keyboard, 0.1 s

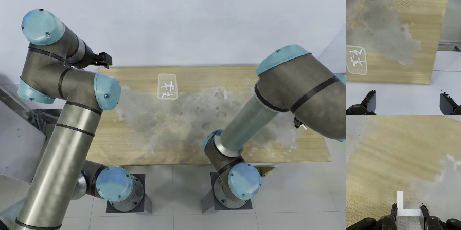R 634 955 467, 4 99 -12, -93 0 -37, 32. L -278 579 517, -1 89 45, -100 1 -4, 87. Camera 994, 0 88 48, 100 0 0

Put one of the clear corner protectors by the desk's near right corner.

R> d8 s20 k1 e2 x32
